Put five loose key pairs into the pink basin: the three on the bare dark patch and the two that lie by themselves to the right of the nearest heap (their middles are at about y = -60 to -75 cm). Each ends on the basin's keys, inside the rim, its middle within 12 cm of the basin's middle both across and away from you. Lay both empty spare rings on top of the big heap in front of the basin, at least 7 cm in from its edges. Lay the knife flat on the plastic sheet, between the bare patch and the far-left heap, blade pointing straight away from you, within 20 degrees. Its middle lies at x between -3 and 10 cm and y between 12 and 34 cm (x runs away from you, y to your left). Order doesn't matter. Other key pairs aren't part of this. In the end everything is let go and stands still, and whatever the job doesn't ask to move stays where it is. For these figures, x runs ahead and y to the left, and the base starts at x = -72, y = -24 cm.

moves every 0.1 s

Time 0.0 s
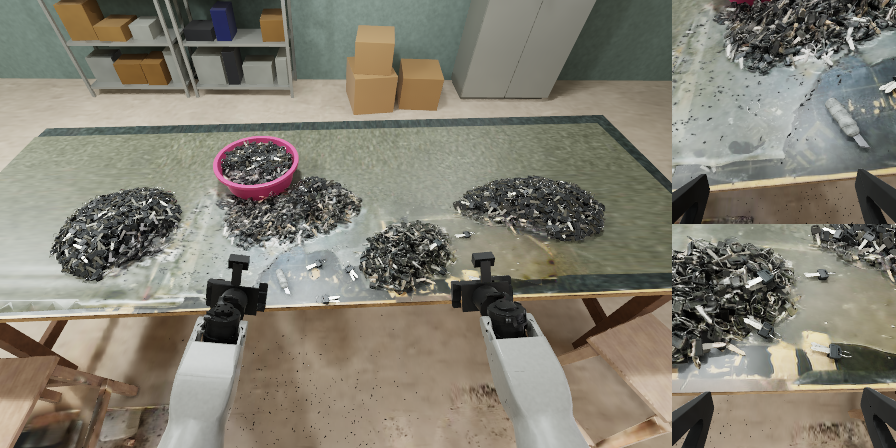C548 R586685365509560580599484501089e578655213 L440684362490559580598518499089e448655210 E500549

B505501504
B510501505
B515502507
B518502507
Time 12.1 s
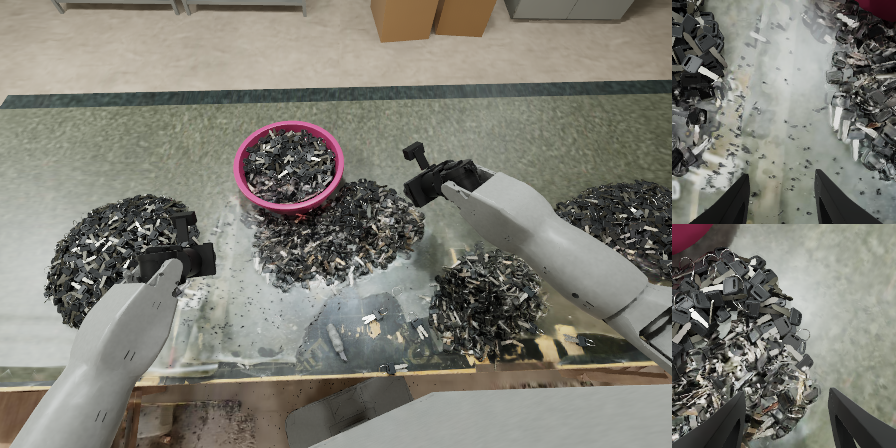C562 R554683375479586547584491553050e631629264 L426684327499590543599496510039e405626198 E480563

R575504475478499486500e588387566 L485499480488500498500e446449512
R572504479480501487500e576396558 L482497488493499500500e460460509
R581504475476500486500e570396552 L495496491493502496500e474473511
R576502480480501488500e558407544 L498494498496503497500
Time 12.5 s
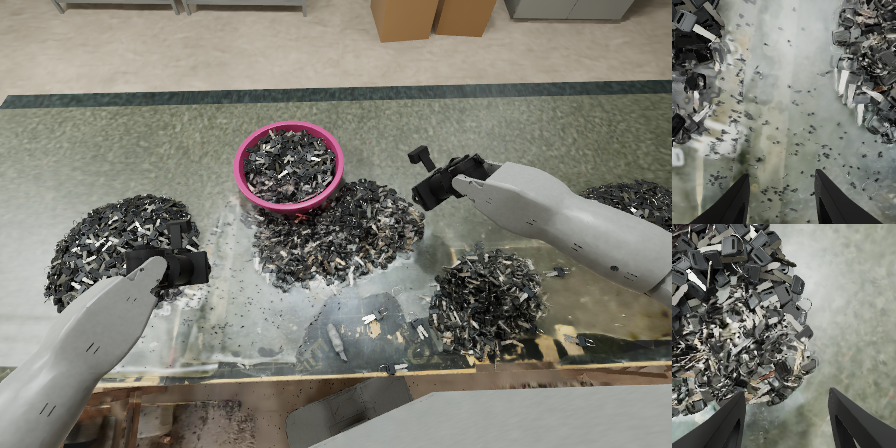C562 R559684370482592536582494557050e643615274 L424684321504595531599493509039e392613202 E480563

R569499486484502489500e548419537 L501496503
R572498485483500489500e543420531 L513506495499505497500
R573497483482497490500e538420530 L528513486498510492500e487484503
R564495488484496492500e530427527 L525513485498509493500e484480504
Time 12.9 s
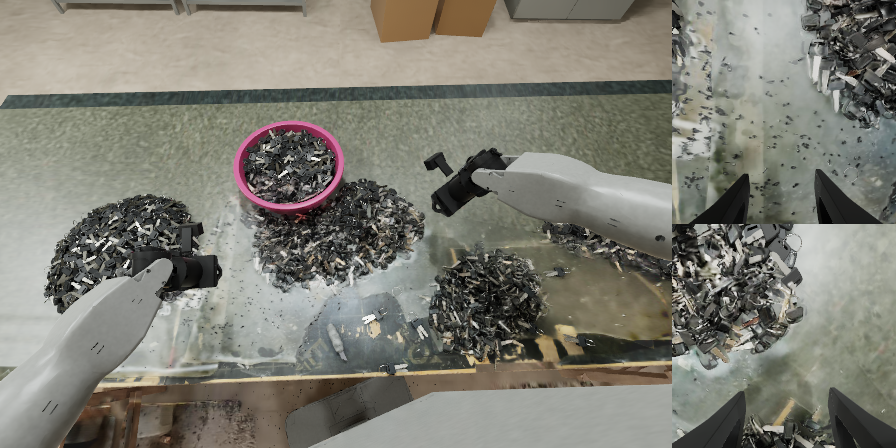C562 R573686364488597521580497561050e653597282 L433688317515595527599485500039e390611203 E480563

R563495488488493494500e527435517 L518510488503509496500e485481501
R562497486490490495500e526441508 L511504498510509500500
R563499485493488496500e525448500 L516510493509509500500
R562500489498487496500e524456493 L526518485504510500500
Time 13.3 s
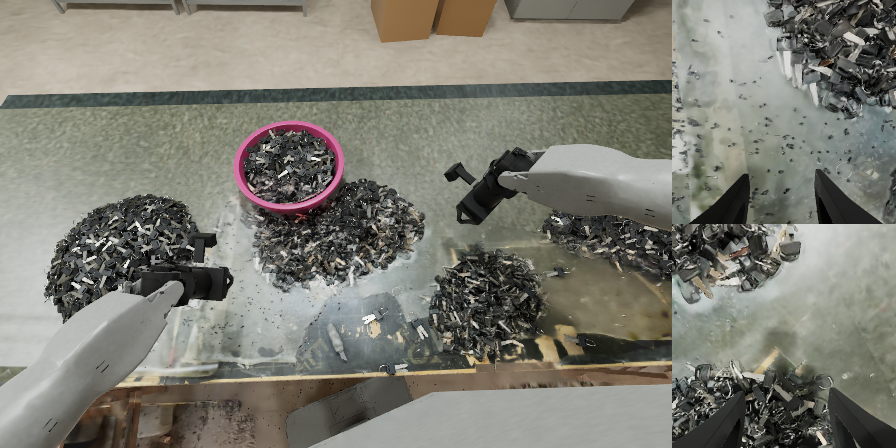C562 R585687357489599508572503569050e660583285 L437689316518592535598485487039e386606202 E480563

R552499494503488497500 L531523480501511501500e500500503
R537501494504489499500 L531521483501511502500e500500507
R531506488502488498500 L528516488501511502500
R529509483500487498500 L524510498503511504500
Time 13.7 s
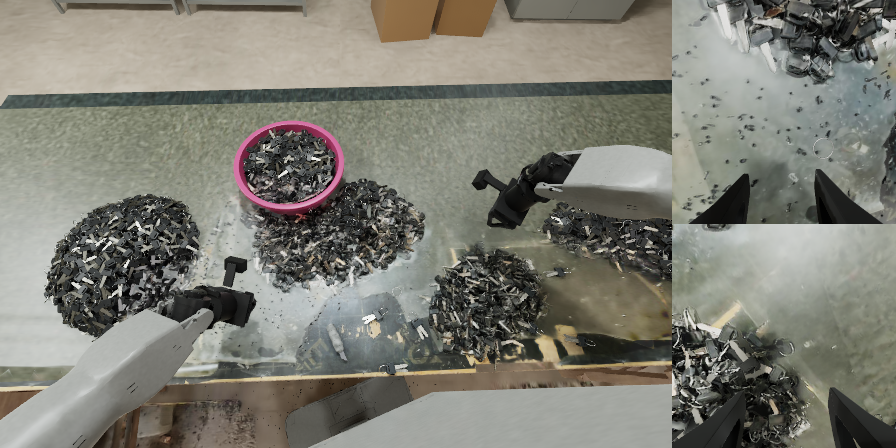C562 R604688354491599510557497582050e666571281 L450700306521593531595488471039e387607203 E480563

R530510484500488497500 L527514492501511504500
R534509485499488496500 L529520488496510505500
R537508485498487495500 L527522488493509507500e509510526
R531507487498489496500 L521518494494507506500e507506527
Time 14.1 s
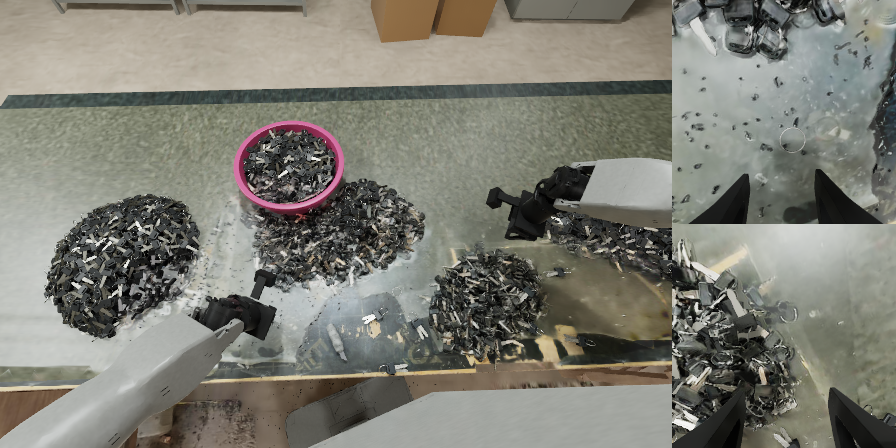C562 R615691347493600506541497591050e669566278 L461709299518596522591492458039e390611209 E480563

R531508487498489496500 L510513503493504507500
R532509485497487496500 L501512509492502510500
R531509486498489496500 L502515503491501508500e509504530
R533509486498490497500 L507516500491501507500e508500535
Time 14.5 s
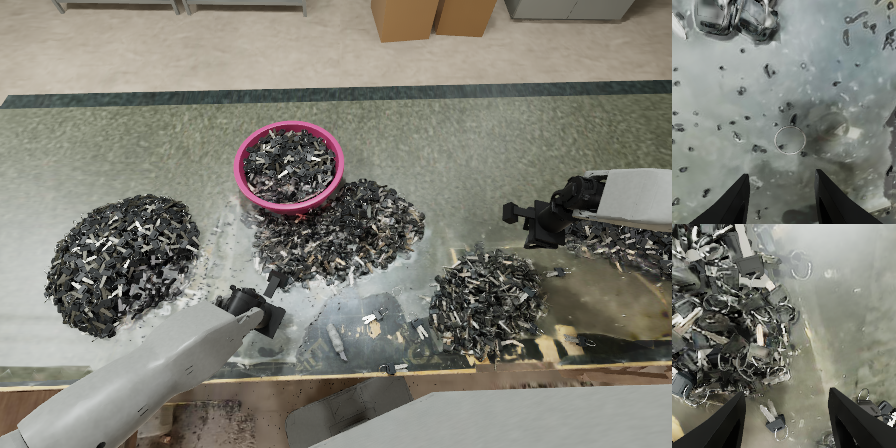C562 R625694342497600503525498597050e670563276 L462715297507599509590498456039e394613219 E480563

R533509485498487498500 L503513505490501508500
R532508485498488497500 L498508515493501509500
R533509484499490497500 L499500516498500505500
R533510485499489498500 L499497512
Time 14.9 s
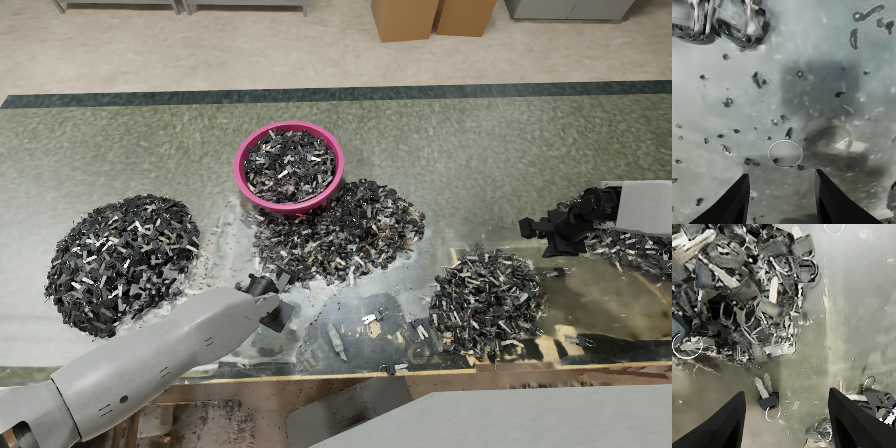C562 R636697337499600501508499600050e672561274 L463717301498600501590502456039e397611232 E480563

R534511484499489498500 L499498504e498495507
R535513483499493498500 L499503496e497495505
R532515485499495499500 L499501499
R530515487499496499500 L498497508
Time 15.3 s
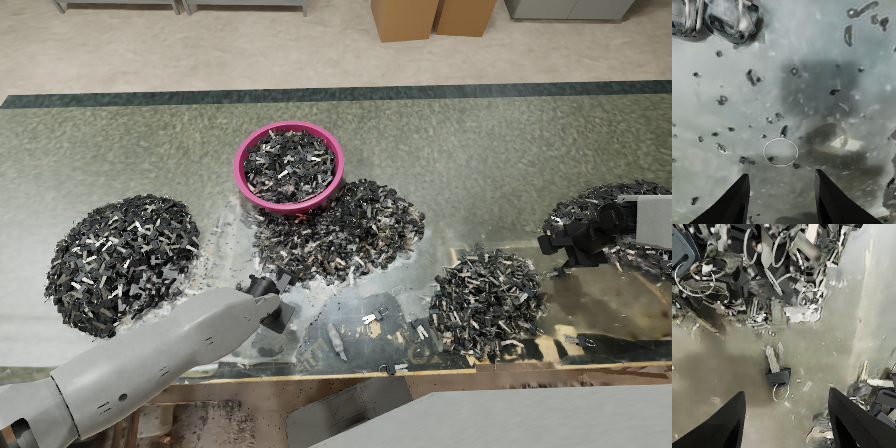C562 R648702331500600500497500600050e673559272 L463718300499600501590502456039e397610233 E480563

R520511490 L498500503
R512512494 L500503497
R508515496 L501503496
R507515497
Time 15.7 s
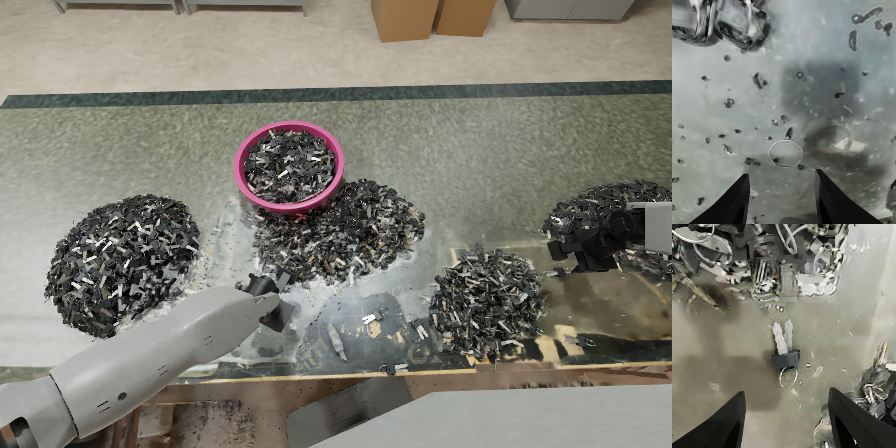C562 R655705329501600500497500600050e673560272 L463718300498600501590502456039e396610233 E480563

R504515494
R502513495
R502511496
R503510497
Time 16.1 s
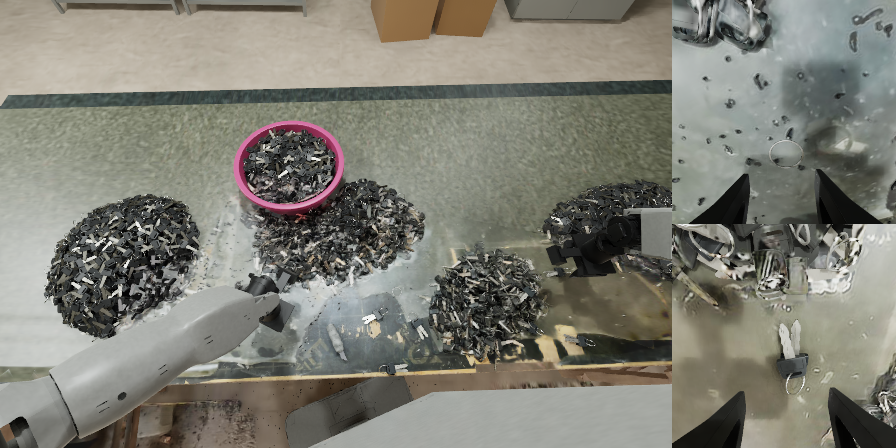C562 R656709328501600500496500600050e672562272 L463718300498600501590502456039e396610233 E480563

R504510497
R503510497
R502508497
R500505497
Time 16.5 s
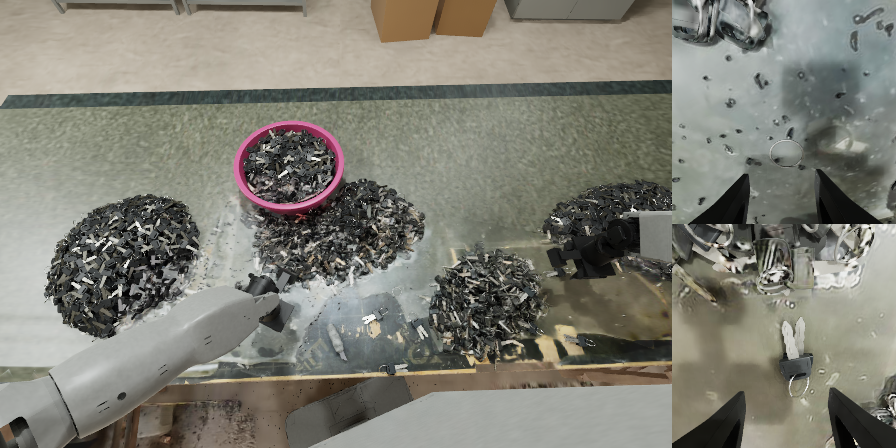C562 R657711327501600500496501600050e672564273 L462718300498600501590502456039e396610233 E480563

R499503499
R500503499
R499503499
R499503499
R499503499
R500502499
hold
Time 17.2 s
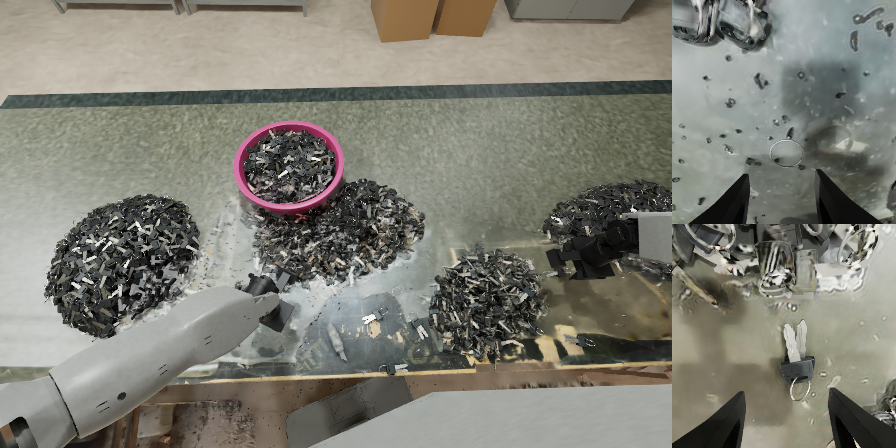C562 R657712327501600499496501600050e672564273 L462718300498600501590502456039e396610233 E480563

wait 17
L500506499
L500510498499501499500
L501513497
L500513498
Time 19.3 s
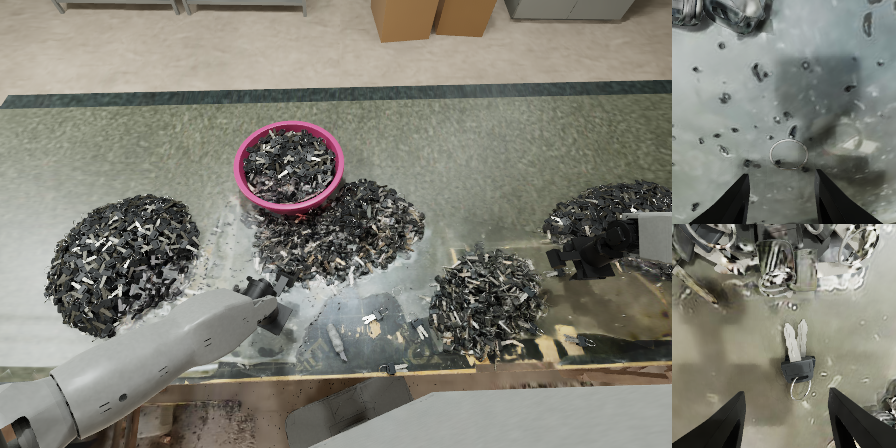C562 R657712327501600499496501600050e672564273 L461721299498600500590501456039e397610233 E480563

L503510500
L504509500
L503508499
L502508499
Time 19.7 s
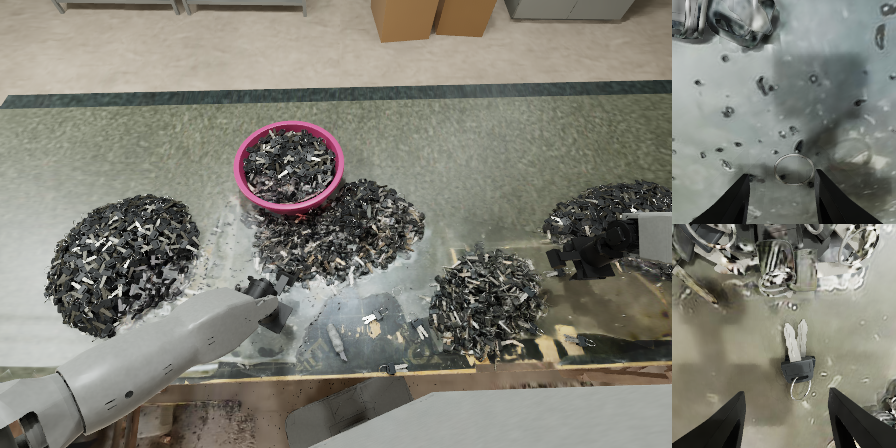C562 R657712327501600499496501600050e672564273 L461723300498600500590502456039e398610234 E480563

L503507499
L503507498
R501509502 L503507497
R503517504 L503508497e504508495
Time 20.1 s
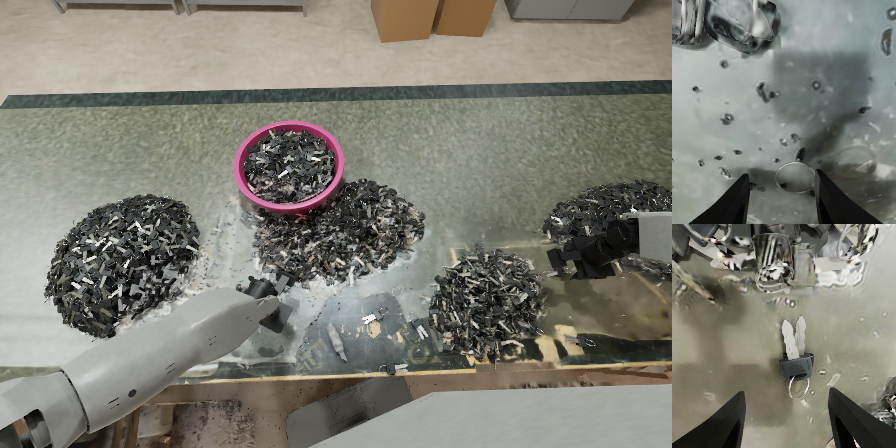C562 R659713328501600500496500600050e671565273 L461724301498600501590502456039e398611235 E480563

R503523506 L503506497e504508495
R498524504500499501500 L502507495
R497520502 L502507493499500500492
R498516500 L502506494499500500492
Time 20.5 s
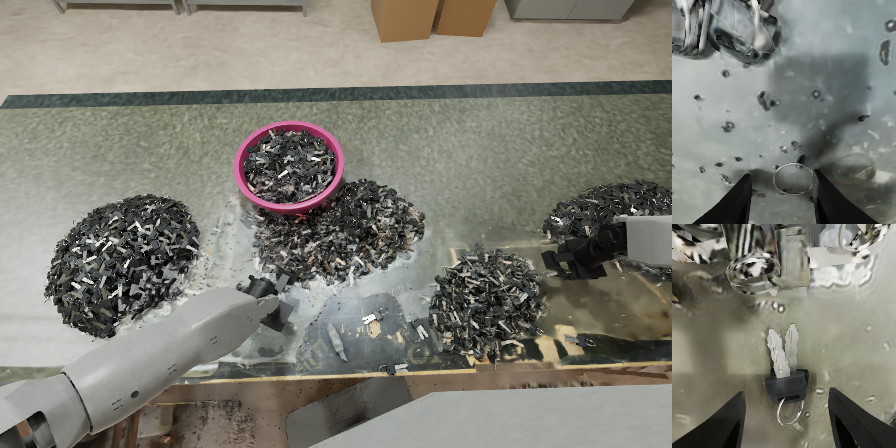C562 R659720330501600500495500600050e669572274 L462724301499600501590501456034e399612234 E480563

R499514500 L502507493499500500490
R498514500 L500507494499500501495
R497509500500500501463 L500507495499500501481
R497505499500500501463 L499507495499501501483
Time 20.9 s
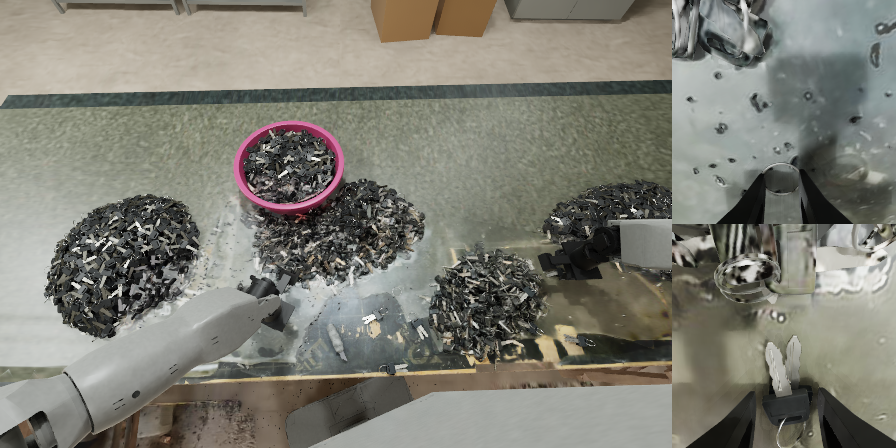C562 R659724330501600500495500600033e668575275 L463724301500600501590501456014e399612234 E480563

R499502500500500500476 L498507494499501501490
R500502500500501500485 L498506494
R500502500500501500485 L498506494
R500502500500500500485 L499506495
R498486500 L500489497502500498500
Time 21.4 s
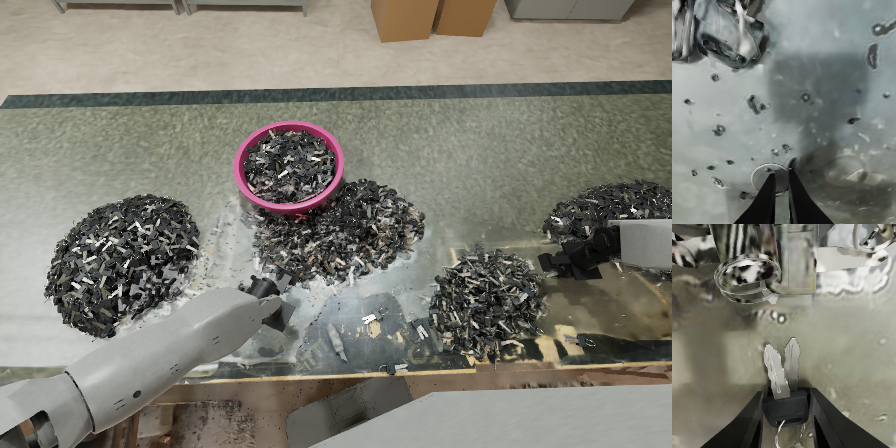C562 R659724329500600500495500600028e668574275 L463724301500600502589501455008e398612234 E480563

R496471501 L502472498504500496500
R492461505 L503467502508500493500
R495458511 L502472509511500491500
R490458516 L503475511512500490500
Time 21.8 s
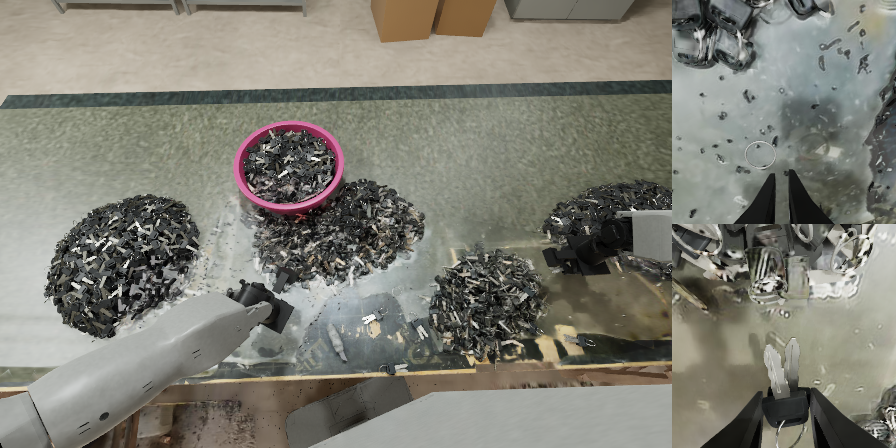C562 R655711330501600499495501600028e671566273 L466713302511599513589496455008e392607228 E480563

R484461513 L503476510512500490500
R490477507 L503481507509500492500e491497479
R497490504 L501488504505500495500e496502483
R502498502 L501494500503500497500
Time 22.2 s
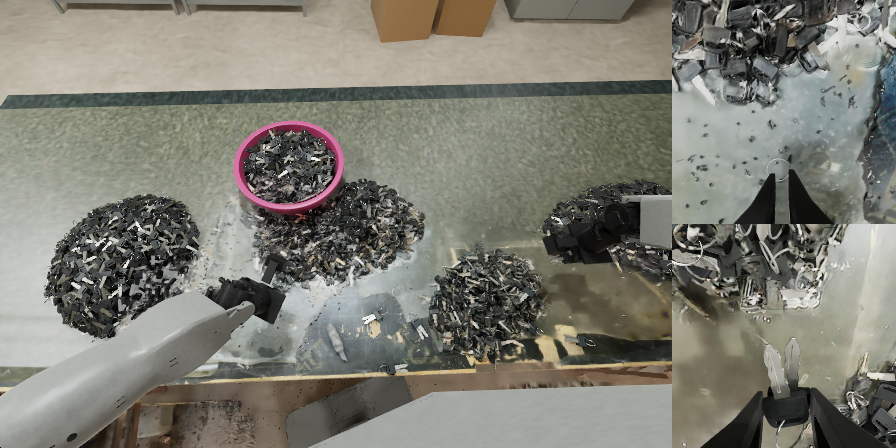C562 R651703333500600500495500600028e672560273 L465704308519595526589494455008e388604223 E480563

L505501491502501496500
L506498496503500496500
L504495500503500497500
L501496501502500498500
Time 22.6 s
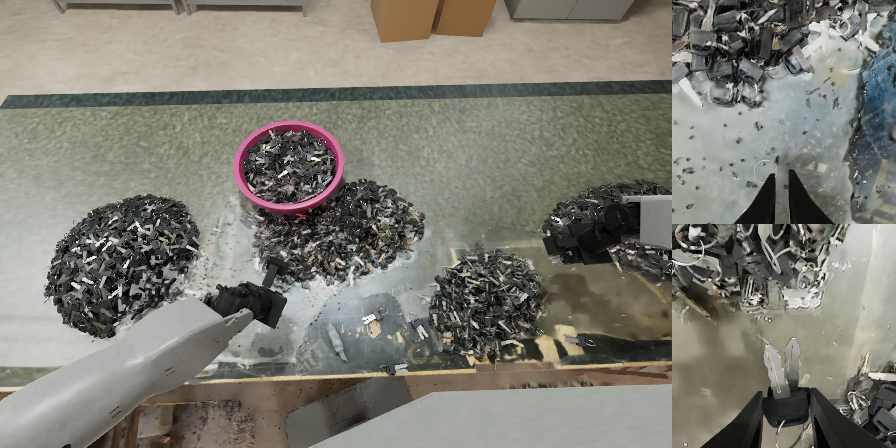C562 R651703332500600500495500600028e672560273 L467703307524593528588491454008e387604220 E480563

hold
Le501505494
Le502505495
L502503496
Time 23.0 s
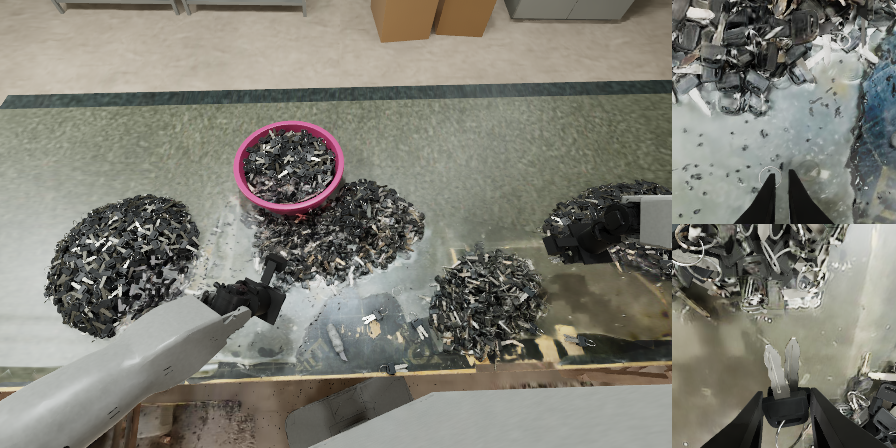C562 R651703332500600500495500600028e672560273 L467701308525592530589492454008e387604219 E480563

L502505493
L501504495
L501502497
L500502499
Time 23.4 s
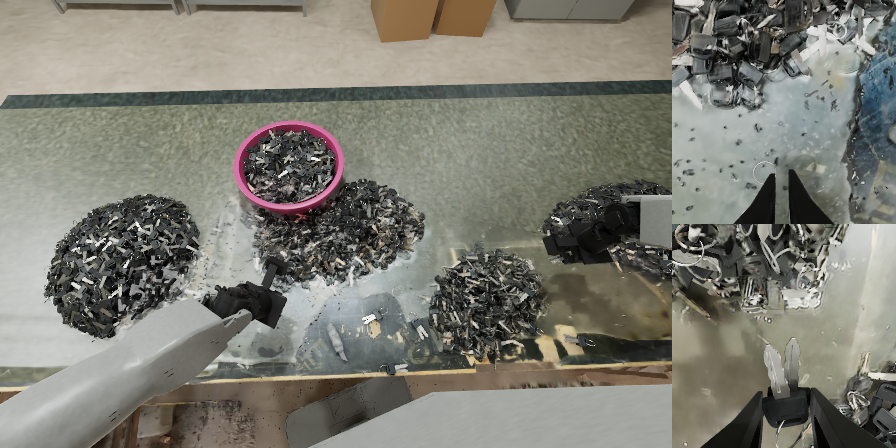C562 R651703332500600500495500600028e672560273 L467702307525592529588491454008e387605219 E480563

hold
hold
hold
L492512493496500504532
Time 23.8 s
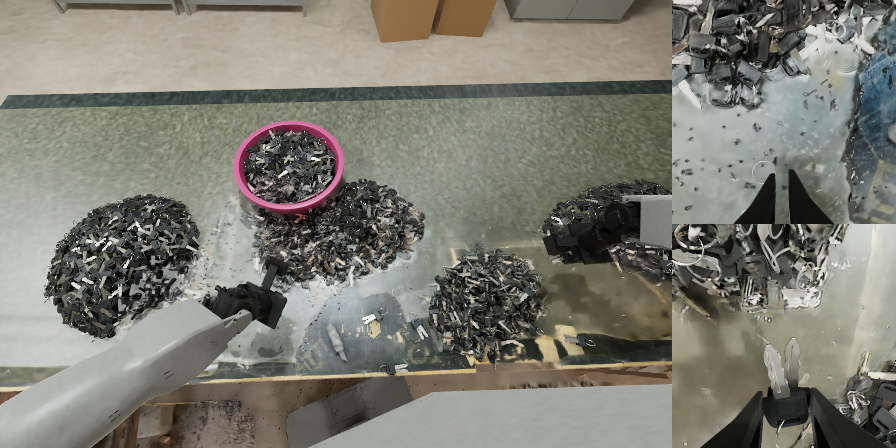C562 R651703333500600500495500600028e673560273 L467703306524593528588491454014e388605219 E480563

L485521488492500507532
L484523488492499507520
L493522493492499507500
L499520497491500507500
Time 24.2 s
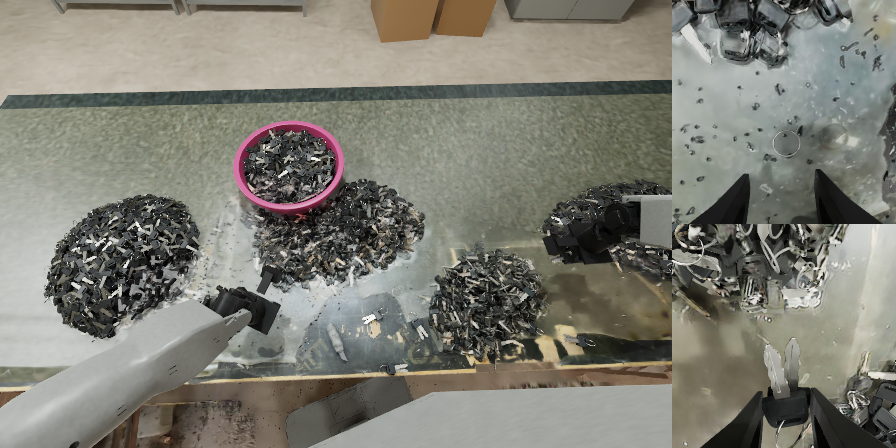C562 R651703333500600500495500600028e673560273 L460711302513598517590496456039e389606221 E480563

L505517499491501506500
L504511500495500504500
L501509501496500504500
L500510500495500504500e506502515
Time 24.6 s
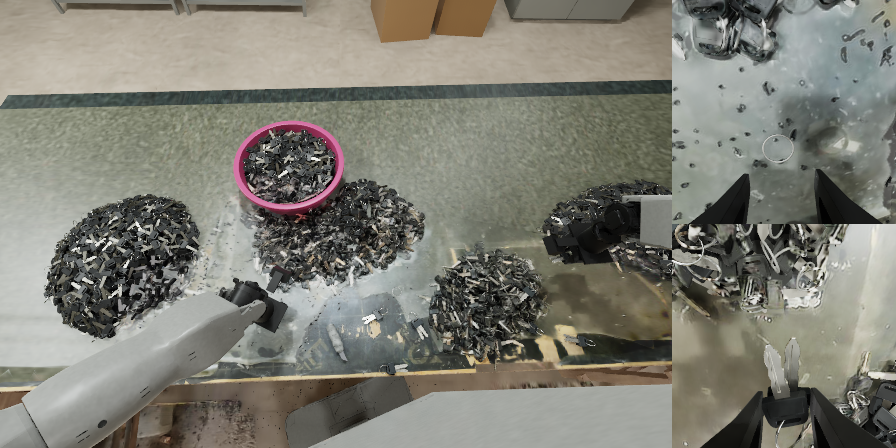C562 R651703333500600500495500600028e673560273 L461715301507599509590498456039e393610226 E480563

L499511500495500504500e506501517
L502508502496501503500
L501503510497500504500
L500505507496500504500
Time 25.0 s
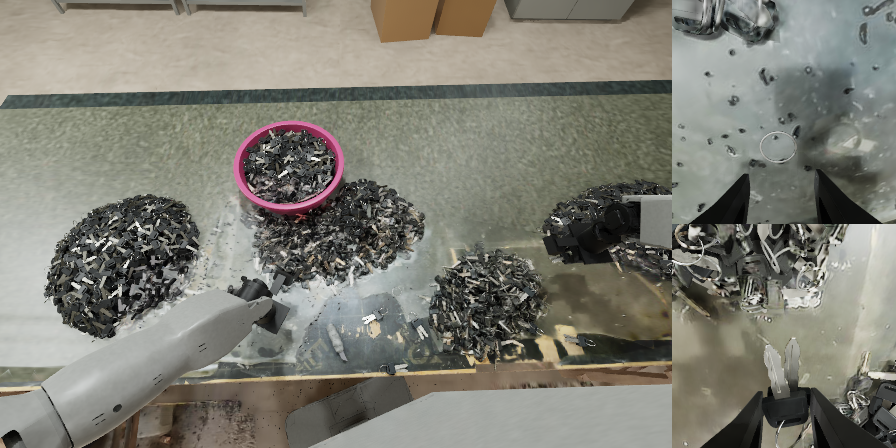C562 R651703333500600500495500600028e673560273 L461719300501600501590499456039e396611230 E480563

L501505504498500502500
L501502503
L500500502e499496507
L500500502e499496507
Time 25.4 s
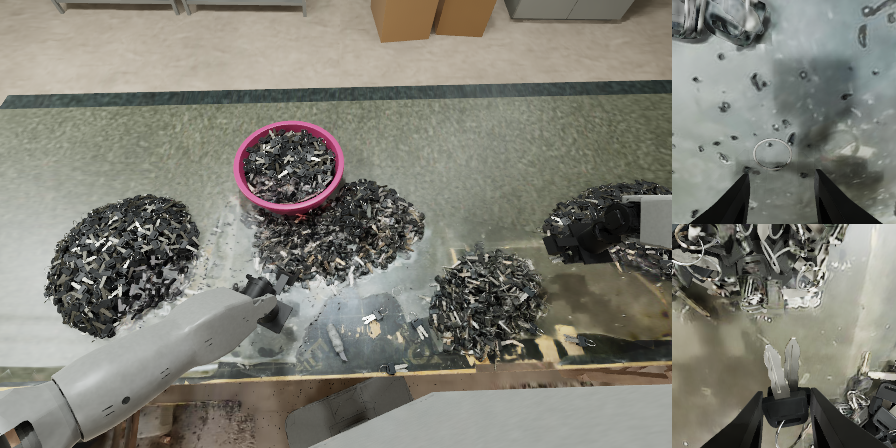C562 R651703333500600500495500600028e673560273 L462721299501600499589499455039e397611232 E480563

L499499505
L499498508
L499500503
hold
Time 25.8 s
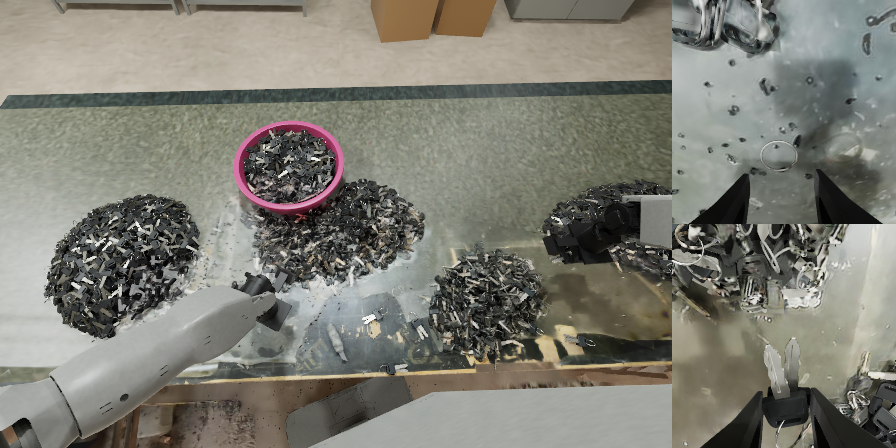C562 R651703333500600500495500600028e673560273 L461720301500600500590500456039e397611233 E480563

L500502499
hold
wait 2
L499505501
L499509502499500501500
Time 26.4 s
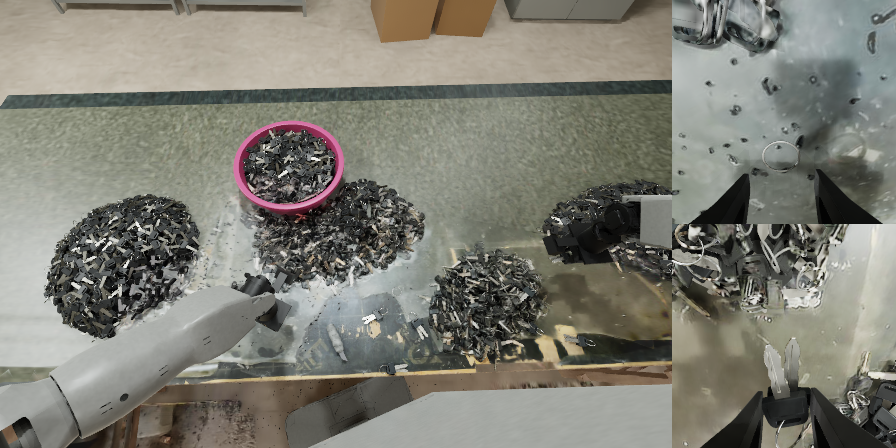C562 R651703333500600500495500600028e673560273 L461720301500600500590500456039e397611233 E480563

L500508502
L502506502
L502507500
L502507499
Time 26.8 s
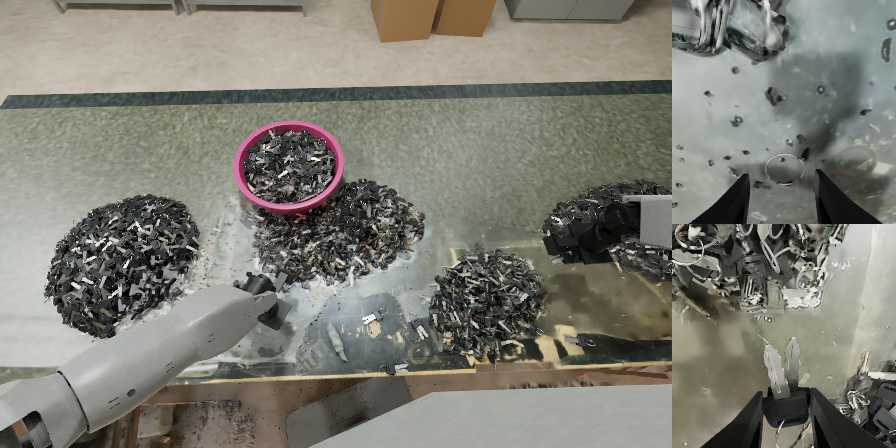C562 R651703333500600500495500600028e673560273 L461723302499600500590501456039e398611234 E480563

L501507499
L502506498
L502507498
L501507498
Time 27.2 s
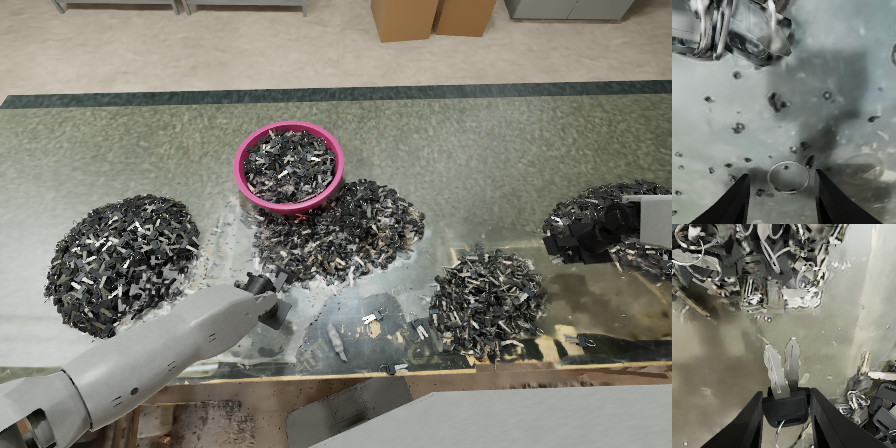C562 R651703333500600500495500600028e673560273 L460724302499600500590501456039e399612235 E480563

L501507499
L502505498
L502504499
L501504499
L501504499
L502504499
L501504499
L502504499
L501504499
L501504499
L501504499
L502505499
L502506499
L502506499
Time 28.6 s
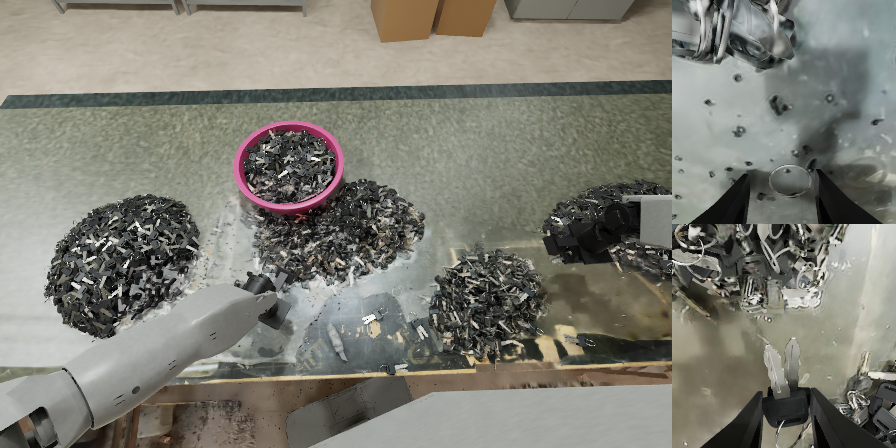C562 R651703333500600500495500600028e672560273 L460724302499600499590501456039e399612235 E480563

L503507499
L502507499
L502507499
L502508499501499500492
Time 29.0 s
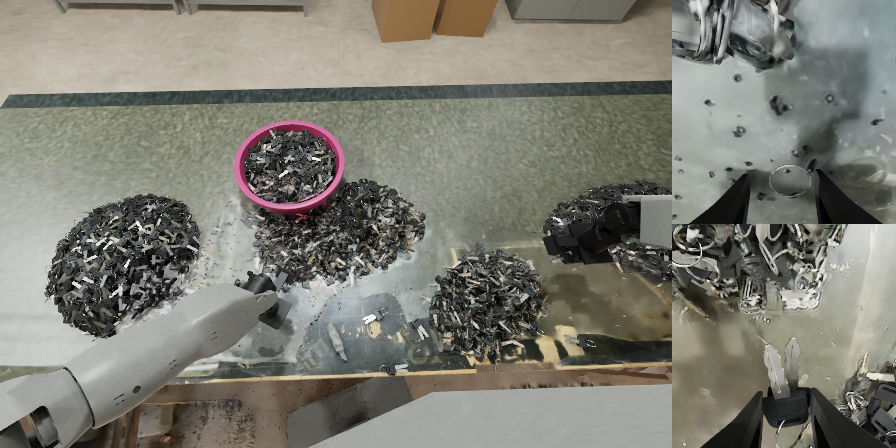C562 R651703333500600500495500600028e673560273 L461724302499600499590500456038e399612235 E480563

L502508498500499500492
L501508498501500500490
L499508499501500500495
L499508499501500500480
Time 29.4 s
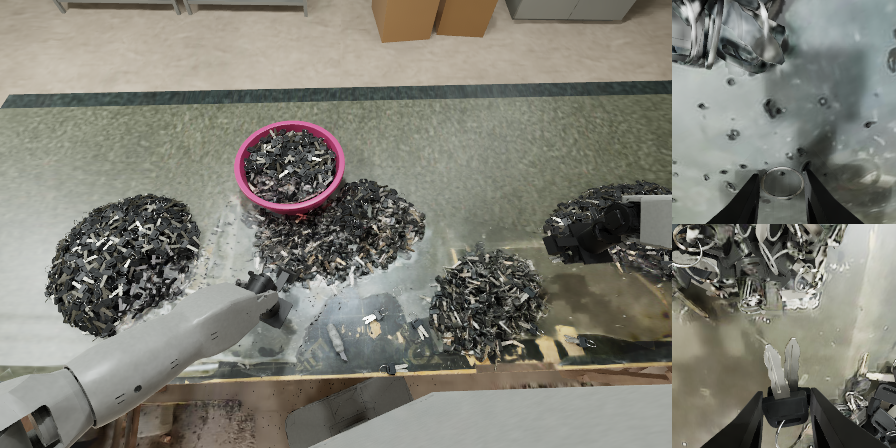C562 R651703333500600500495500600028e673560273 L461724303500600499589499455026e399612235 E480563

L500508495500499500483e502505496
L499507495500499501486
L499507493499500501486
L500507493499500500486
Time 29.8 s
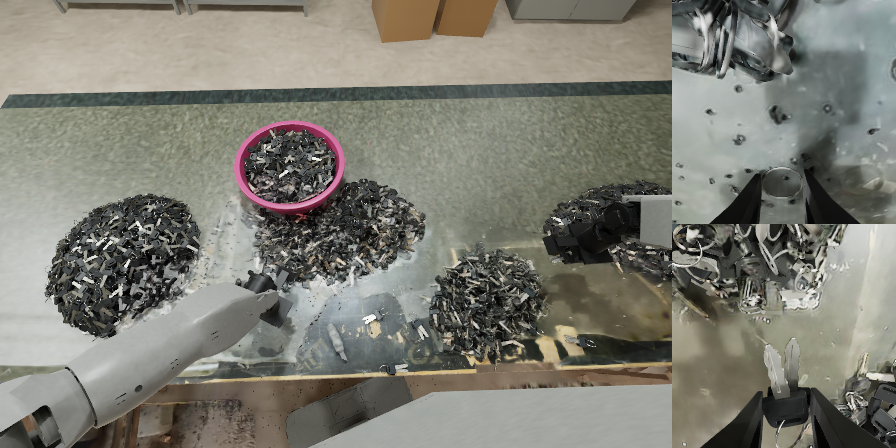C562 R651703333500600500495500600028e673560273 L461724304500600501590500456025e399612235 E480563

L502487496502500497490
L503467499506500495490
L506459505511500490490
L503463510514499488490
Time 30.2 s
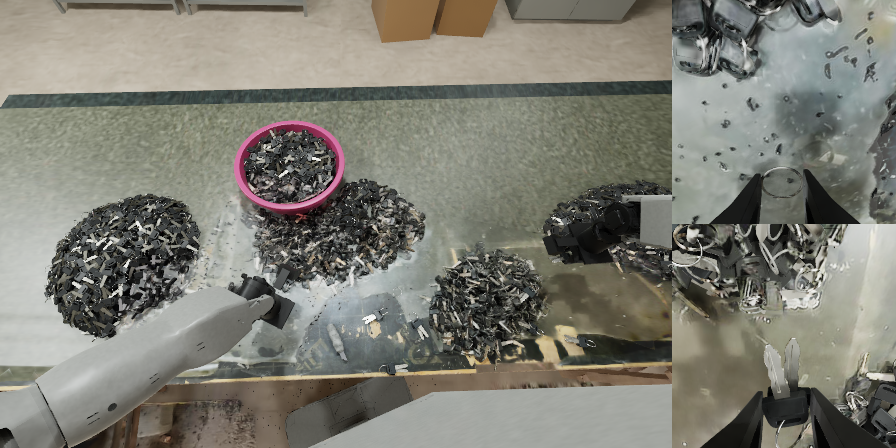C562 R651703333500600500495500600028e673560273 L466714304511599511589495455025e394608230 E480563

L502466513515499488490
L503466512514500488490
L503480505508500493490
L499494501e498503490
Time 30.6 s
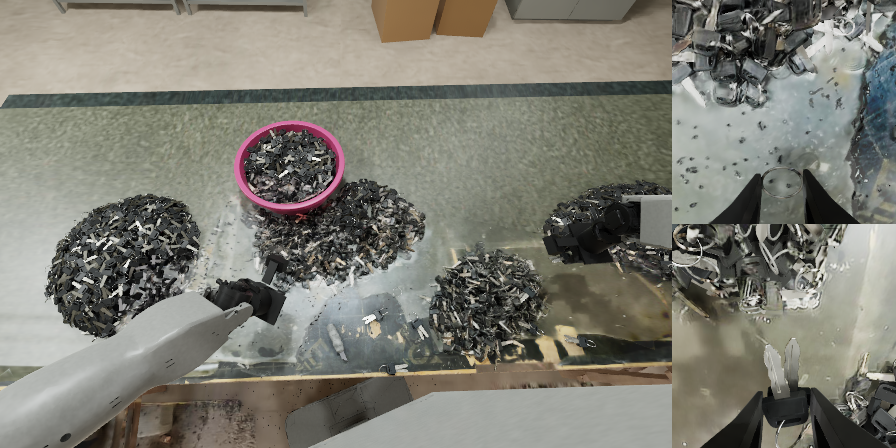C562 R651703333500600500495500600028e673560273 L466702308523594526589491455025e387603223 E480563

L499502499e502507494
L502503497
L503507491
L502505494
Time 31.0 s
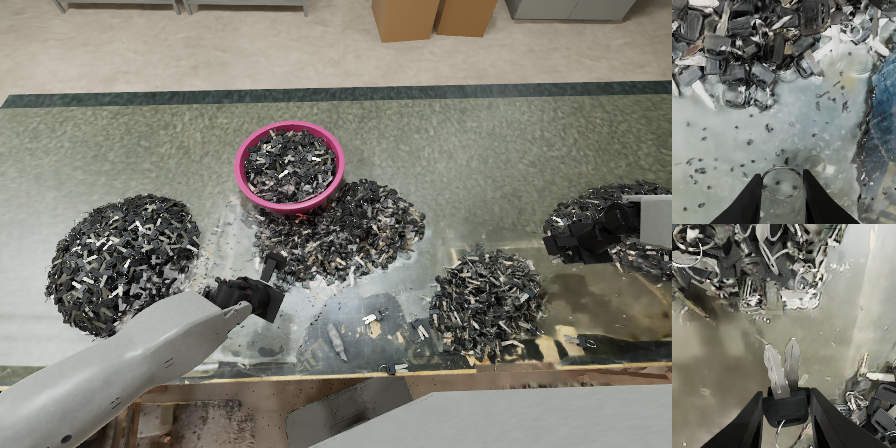C562 R651703332500600500495500600028e673560273 L466702309522594527589492455025e387603222 E480563

L501502499
hold
hold
hold
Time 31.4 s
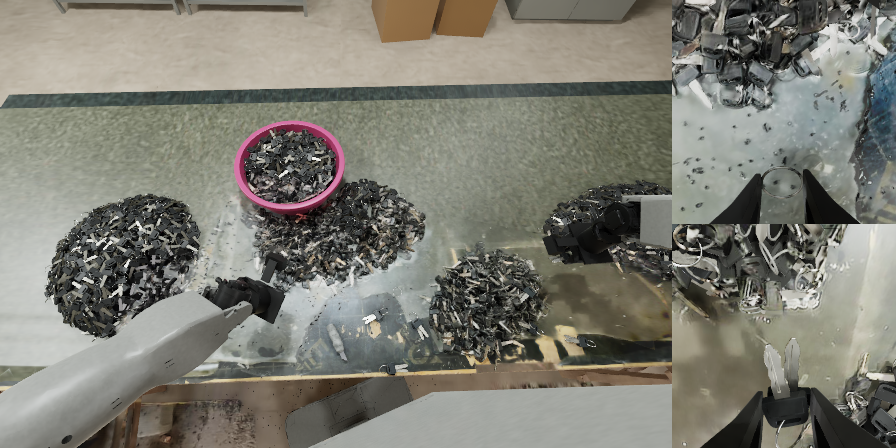C562 R651703332500600500495500600028e672560273 L466702308522594527589491455025e388604223 E480563

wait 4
R489500505501502500490 L509501512502500499490
R479499511502504501490 L518501524504500498490
R473499512502504502490 L524500529505500497490
R469499515503504503490 L526499529505500497490
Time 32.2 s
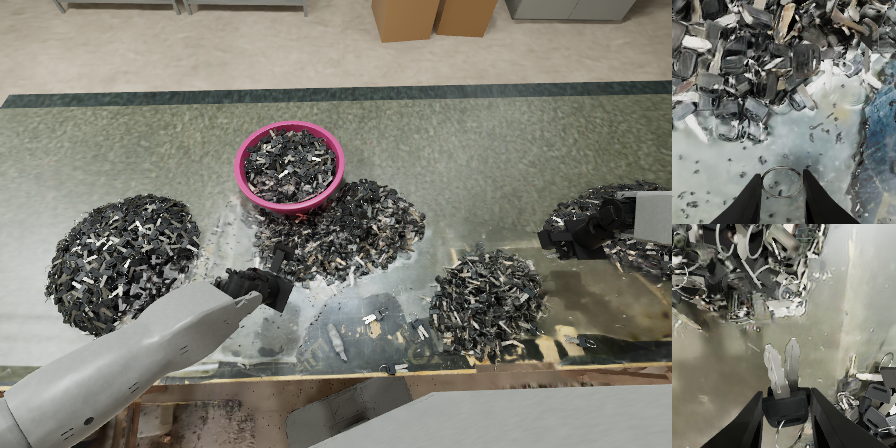C562 R647701336501600502501498600028e672561273 L472703316525592530589491455025e392607227 E480563

R467500515503504503490 L524499530505499497490
R470501513502504502490 L520500529505499498490e517515514
R470500514502504502490 L522500529504499498490e518515514
R469500515502504502490 L524503527503499498490
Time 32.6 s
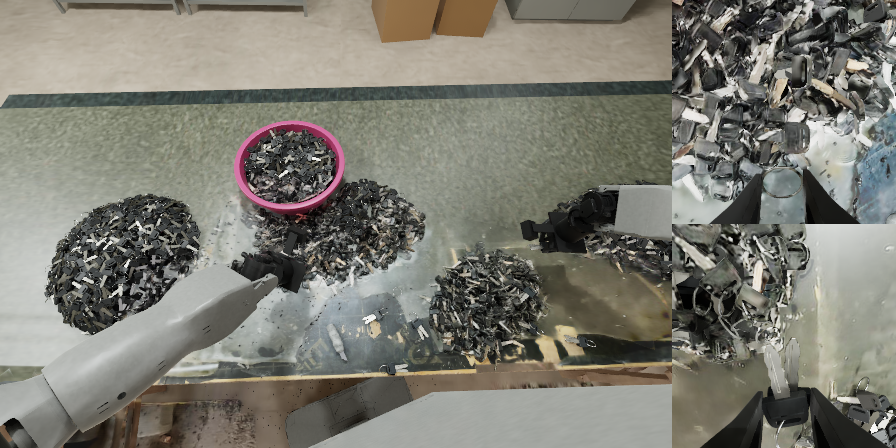C562 R637701341499600504507496600028e671564275 L479702328526589536589492456025e398612233 E480563

R470500514502504503490 L523503524503499498490
R469500514503504503490 L524500527504499498490
R469500513503504502490 L523499530503499498490
R470500512502503502490 L520500529502499499490
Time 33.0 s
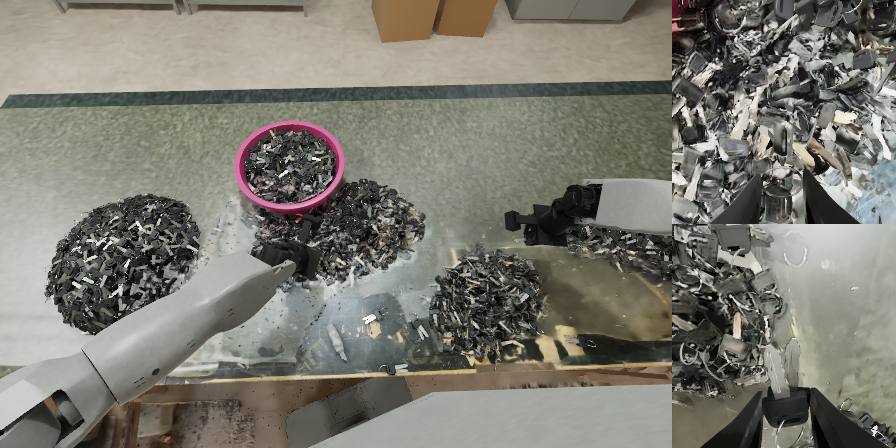C562 R629700345498600507513493599028e669567277 L487703336528588539589491456025e405615240 E480563

R469499514502504503490 L523499530501500501490
R469499515502504503490 L523499531499499503490
R471499514502504503490 L522496531499499503490
R469500514502504503490 L524494533497499504490
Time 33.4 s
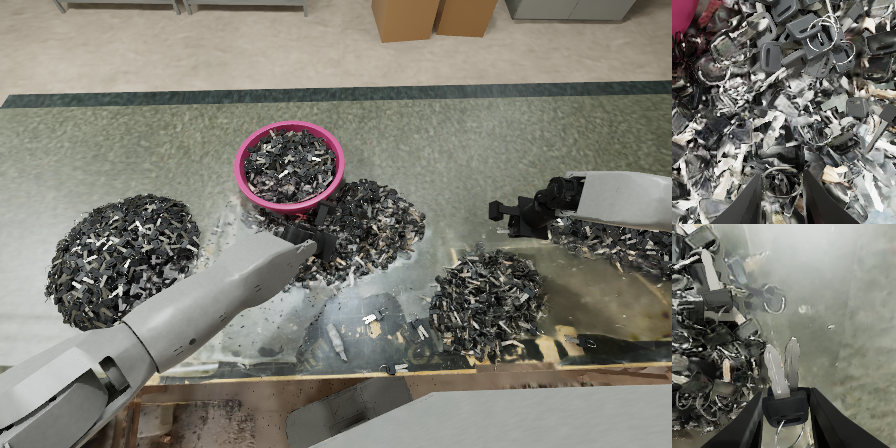C562 R618699351495599510520491598028e667572280 L497704347525590537590492458025e417618250 E480563

R468500513502504502490 L522497532494499507490
R470500513502504502490 L521498532494499507490e534491542
R467499514502504503490 L526497532495500506490e537488544
R467499515503504503490 L523498535495500507490
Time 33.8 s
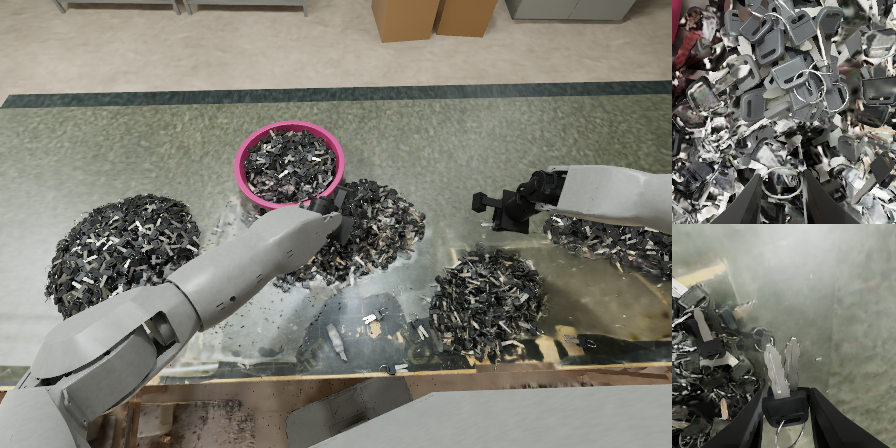C562 R608699356494599513527489596028e664577283 L504705357515595528591497460025e430616264 E480563

R471499513502503503490 L518498533497499506490
R468499513502504503490 L518506525498500503490
R466499516502506503490 L518514521e534494522
R471499513502503503490 L507514515e523494516
